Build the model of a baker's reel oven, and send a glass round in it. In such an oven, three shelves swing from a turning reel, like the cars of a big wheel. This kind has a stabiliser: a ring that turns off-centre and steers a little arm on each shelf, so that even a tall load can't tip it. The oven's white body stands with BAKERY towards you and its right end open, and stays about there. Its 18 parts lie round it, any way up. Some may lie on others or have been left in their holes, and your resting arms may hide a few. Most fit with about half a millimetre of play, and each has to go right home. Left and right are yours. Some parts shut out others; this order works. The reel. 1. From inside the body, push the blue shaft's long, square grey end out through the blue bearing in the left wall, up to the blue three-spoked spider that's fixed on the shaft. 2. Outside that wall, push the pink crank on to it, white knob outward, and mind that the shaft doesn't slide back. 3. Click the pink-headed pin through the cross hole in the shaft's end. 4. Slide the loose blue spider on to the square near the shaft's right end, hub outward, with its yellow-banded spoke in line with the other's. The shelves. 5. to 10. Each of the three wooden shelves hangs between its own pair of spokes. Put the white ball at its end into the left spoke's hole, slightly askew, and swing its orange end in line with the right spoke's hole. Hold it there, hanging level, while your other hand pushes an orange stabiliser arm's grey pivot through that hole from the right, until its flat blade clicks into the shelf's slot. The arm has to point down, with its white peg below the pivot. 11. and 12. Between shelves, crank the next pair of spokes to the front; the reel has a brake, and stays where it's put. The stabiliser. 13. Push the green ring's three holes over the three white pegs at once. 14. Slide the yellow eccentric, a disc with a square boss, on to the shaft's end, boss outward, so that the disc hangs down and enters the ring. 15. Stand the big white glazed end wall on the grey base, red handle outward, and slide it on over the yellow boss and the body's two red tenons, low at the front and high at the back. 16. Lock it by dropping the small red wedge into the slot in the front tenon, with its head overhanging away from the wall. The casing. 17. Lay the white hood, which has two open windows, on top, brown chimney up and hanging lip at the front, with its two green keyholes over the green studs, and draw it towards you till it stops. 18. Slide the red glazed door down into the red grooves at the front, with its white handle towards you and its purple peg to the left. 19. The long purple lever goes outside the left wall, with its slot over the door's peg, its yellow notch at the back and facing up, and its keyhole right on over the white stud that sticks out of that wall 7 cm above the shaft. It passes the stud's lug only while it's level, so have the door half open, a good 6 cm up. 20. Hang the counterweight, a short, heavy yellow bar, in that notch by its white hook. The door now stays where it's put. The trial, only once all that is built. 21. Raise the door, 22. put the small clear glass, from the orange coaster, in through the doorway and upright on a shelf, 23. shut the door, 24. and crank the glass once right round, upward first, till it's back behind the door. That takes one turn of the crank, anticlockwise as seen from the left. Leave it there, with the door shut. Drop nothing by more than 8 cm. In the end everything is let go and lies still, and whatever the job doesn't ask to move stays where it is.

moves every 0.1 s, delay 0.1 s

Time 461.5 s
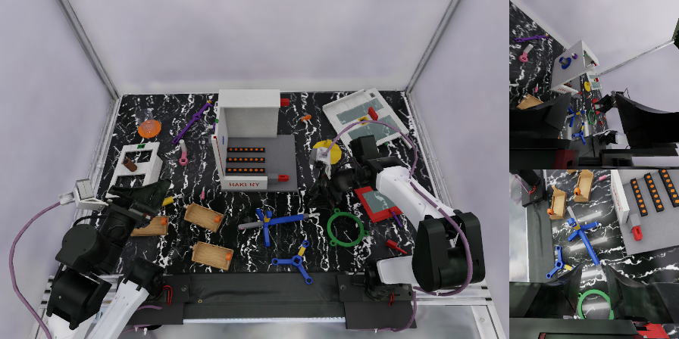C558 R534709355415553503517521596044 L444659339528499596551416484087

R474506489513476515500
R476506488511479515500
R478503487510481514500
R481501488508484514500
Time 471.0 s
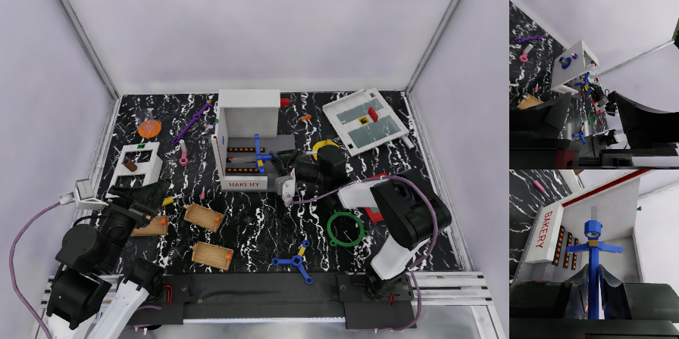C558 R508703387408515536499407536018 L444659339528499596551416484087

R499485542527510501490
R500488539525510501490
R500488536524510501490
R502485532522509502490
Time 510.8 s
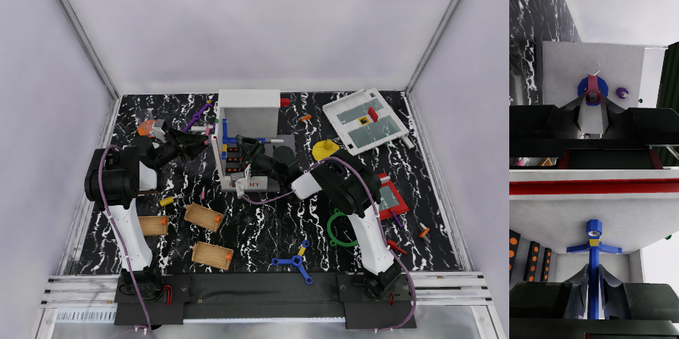C558 R482707405414502550499400502018 L459706406575502566499400504028

R491500495 L505499497
R491500495 L505499497
R491500495 L507499496502503500490
R491500495 L510500494501504500490
R491500496 L512500492501506500490
R491500495 L513500492501506500490
R491500495 L513500492501506500490
R491500495 L513500492501506500490
R491500496 L513500492501506500490
R491500495 L513500492501506500490
R491500495 L512500492501506500490
R491500495 L513500492501506500490
R491500495 L513500492501506500490
R491500495 L513500492501506500490
R491500495 L513500492501506500490
R491500495 L512500492501506500490
R491500495 L513500492501506500490
R491500495 L512500492501506500490
R491500495 L513500492501506500490
R491500495 L510500494501505500490
R491500495 L507500495501503500490
R491500495 L505500497
R491500495 L503500498500502500490
R491500495 L500499499500501500490
R491500495 L499499500
R491500495
R491500496
R491500496
R491500495
R491500495
R491500495
R491500495
R491500495
R491500495
R491500495
R491500495
R491500495
R491501496
R491500495 L499498500502500500490
R491500495 L498497499503500500490
R491500495 L501496497504500500490
R491500495 L505495495505501500490
R491500495 L505501496503501500490
R491500495 L505506497502501499490
R491500496 L505506498498501500490
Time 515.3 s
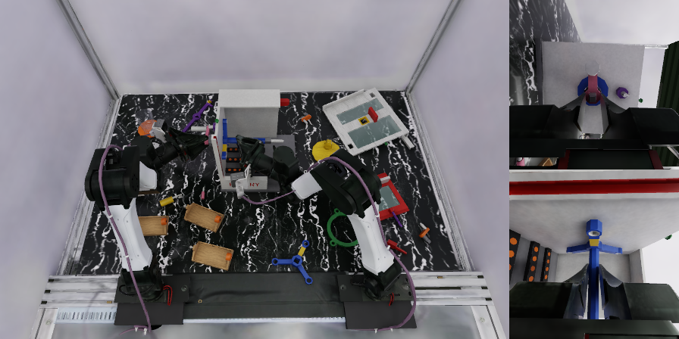C558 R482707405414502550499400502018 L459706406575501566499400502028

R491500495 L505506499493501500490
R491500495 L505498499498501500490
R491500495 L505491498504501500490
R491500495 L505494498503501500490
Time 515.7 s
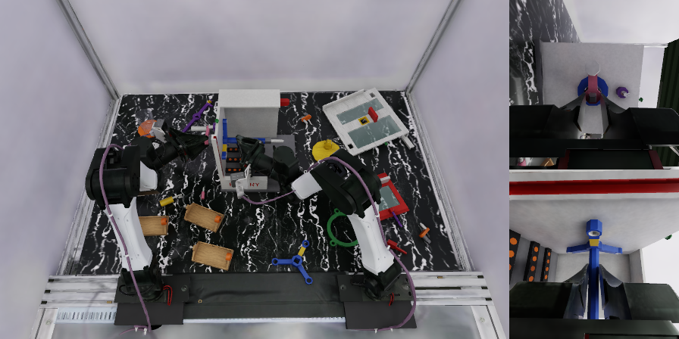C558 R482707405414502550499400502018 L459706406575500566499400501028

R491500495 L505498497502501500490
R491500495 L505501497500501500490
R491500495 L505501496
R491500495 L505502496496501500490
R491500495 L504503495493501500490
R491500495 L505502496496501500490
R491500495 L505500497499501500490
R491500495 L505500497
R491500495 L505500497
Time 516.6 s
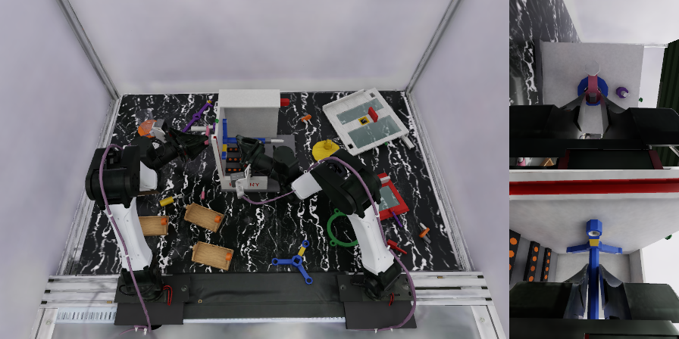C558 R482707405414502550499400502018 L459706406575500566499400502028

R491500495 L505500497
R491500495 L505500497
R491500495 L505500497
R491500495 L505500497
R491500495 L505500497
R491500495 L505500497
R491500495 L505500497
R491500495 L505500497
R491500495 L505500497
R491500495 L505500497
R491500495 L505500497
R491500495 L508500495499503500490
R491500495 L510500494499504500490
R491500495 L513500492499505500490
R491500495 L513500491499506500490
R491500495 L513500492499506500490
R491500495 L513500492499506500490
R491500496 L513500492499505500490
R491500495 L513500492499505500490
R491500495 L513500492499506500490
R491500495 L513500492499505500490
R491500495 L513500492499505500490
R491500495 L513500492499506500490
R491500495 L513500492499505500490
R491500495 L513500492499505500490
R491500495 L513500492499505500490
R491500495 L513500492499506500490
R491500495 L513500492499506500490
R491500495 L510500493499504500490
R491500495 L507499495500503500490
R491500495 L505499496
R491500495 L503499498500502500490
R491500495 L500499499500501500490
R491500495 L499499500
R491500495
R491500495
R491500495
R491500495
R491500495
R491500495
R491500495
R491500495
R491500495
R491500495
R491500495
R491500495
R491500495
R491500495 L499500499
R491500495 L498500499
R491500495 L502497497501501500490
R491500495 L505495495503502500490
R491500495 L505501496501502500490
R491500495 L505506497500502500490
R491500495 L505507498496502500490
R491500495 L505506499492502500490
R491500495 L505498499498502500490
R491500495 L505491499504502500490
R491500495 L505494498503501500490
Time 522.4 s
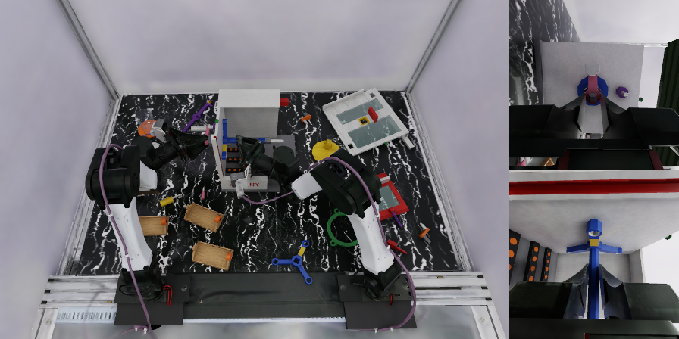C558 R482707405414502550499400502018 L459706406576500565499400501028

R491500495 L505497497502501500490
R491500495 L505501496500501500490
R491500495 L505501496
R491500495 L505502496496501500490
R491500495 L505504495493501500490
R491500495 L505502496496501500490
R491500495 L505500497499501500490
R491500495 L505500497
R491500495 L505500497
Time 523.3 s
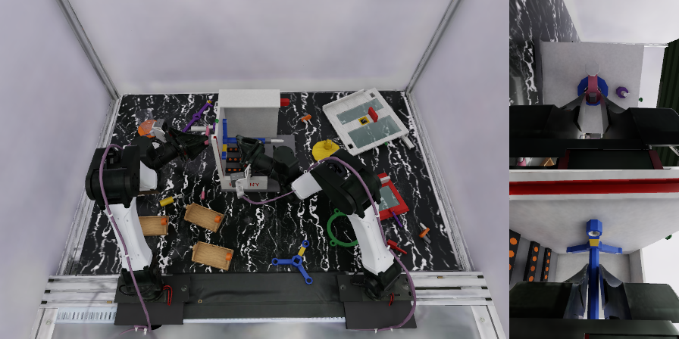C558 R482707405414502550499400502018 L459706406576500565499400502028

R491500495 L505500497
R491500495 L505500497
R491500495 L505500497
R491500495 L505500497
R491500495 L505500497
R491500495 L505500497
R491500495 L505500497
R491500495 L504500497
R491500495 L505500497
R491501495 L505500497
R491500495 L504500497
R491500495 L507500495499503500490
R491500495 L509500494499504500490
R491500495 L512500492499505500490
R491500495 L513500491499506500490
R491500495 L512500491499506500490
R491500495 L512500491499506500490
R491500495 L512500491499506500490
R491500495 L512500491499506500490
R491500495 L512500491499506500490
R491500495 L512500491499506500490
R491500495 L512500491499506500490
R491500495 L512500491499506500490
R491500495 L512500491499506500490
R491500495 L512500491499506500490
R491500495 L512500491499506500490
R491500495 L512500491499506500490
R491500495 L512500491499506500490
R491500495 L510500493499504500490
R491500495 L507500495499503500490
R491500495 L505499497500502500490
R491500495 L502499498
R491500495 L500499500500500500490
R491500495 L500499500500500500524
R491500495 L501499499500500500524
R491500495 L501499499500500500523
R491500495 L493502507498495500500
R491500495 L478504519496487499500
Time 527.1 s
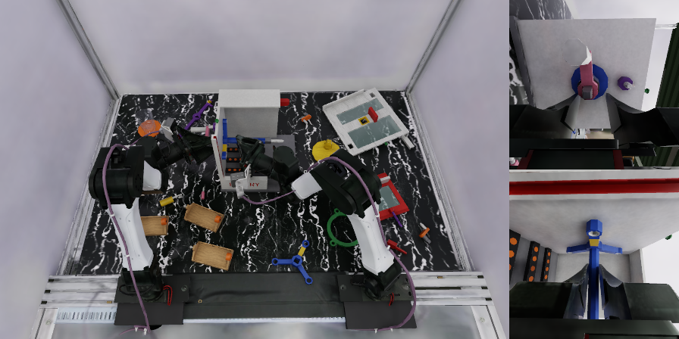C558 R482707405414502550499400502018 L466705400585498553499400497051

R491500495 L473505524495483499500
R491500495 L474505525495483499500
R491500495 L479505522495485499500
R491500495 L487505518495488499500
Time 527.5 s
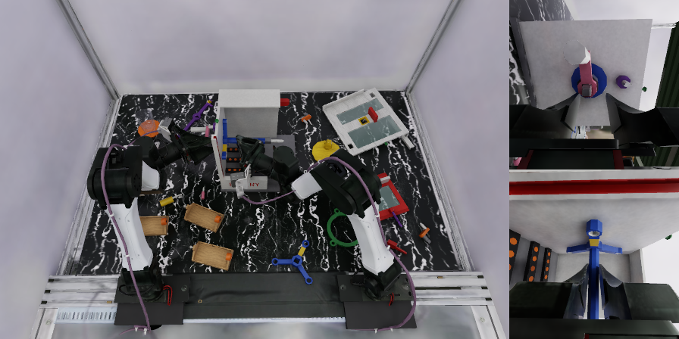C558 R482707405414502550499400502018 L463705401583498556499400498051

R491500495 L493504514496491500500
R491500495 L496503510498493500500
R491500495 L497501508499495500500
R491500495 L499499504501497500500
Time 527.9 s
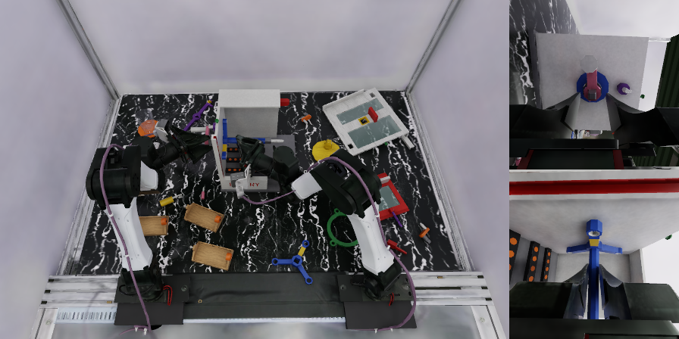C558 R482707405414502550499400502018 L460706404579500562498400502051

R491500495 L500499502
R491500495
R491500495 L501498499
R491500495 L501498499
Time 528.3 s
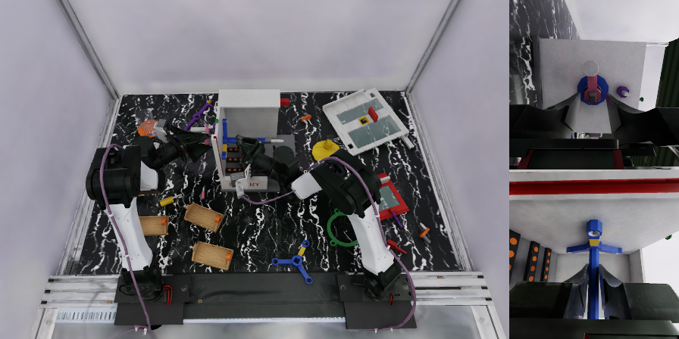C558 R482707405414502550499400502018 L460706405577500564498400502051

R491500495 L501499498
R491500495 L501499498
R491500495 L501499499
R491500495
R491500495
R491500495
R491500495
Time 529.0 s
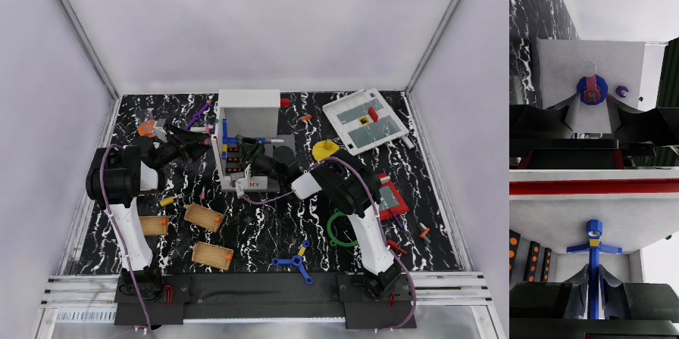C558 R482707405414502550499400502018 L460706406577500564498400501051

R491500495
R491500495
R491500495
R491500495 L498500491501503500500
R491500495 L495499482502506501500
R491500495 L486503476500505501500
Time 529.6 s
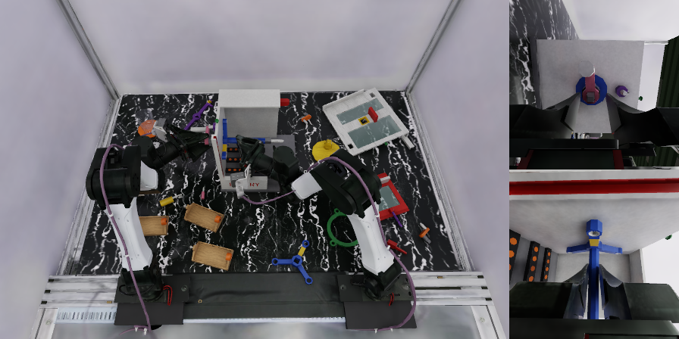C558 R482707405414502550499400502018 L460705405577499563498400500051

R491500495 L476508472497502502500
R491500495 L471517477493495505476
R491500495 L471522484491489509476
R491500495 L481526488488487514482
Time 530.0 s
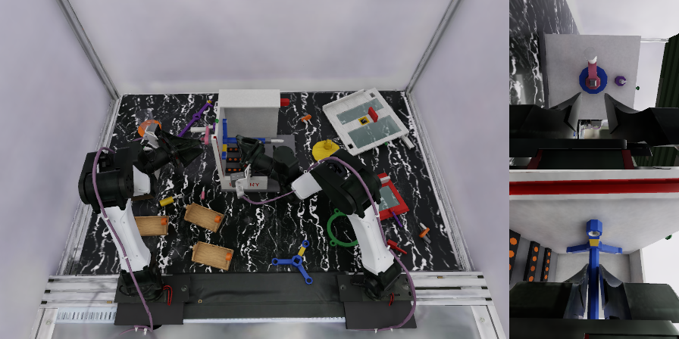C558 R482707405414502550499400502018 L453707400577501564500400501036

R491500495 L489531490486485518500
R491500495 L496533489485485522500
R491500495 L500536487485486525500
R491500495 L505536477485489527500
